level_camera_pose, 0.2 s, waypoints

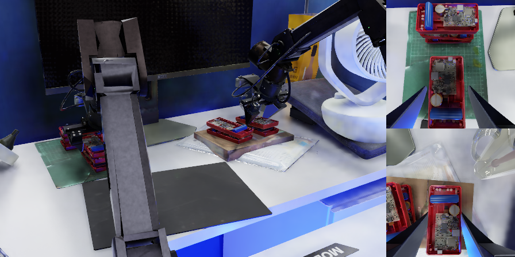R 178 367 1059, -23 91 34, 83 0 56, 60. L -236 376 900, -26 86 45, 87 1 49, 79. Camera 427, 0 35 94, 100 1 0
R544592515477591534583500556060 L441594475474586545587501549079

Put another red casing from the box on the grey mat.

R544592515476591534583501556046 L442594475474585545587500549080
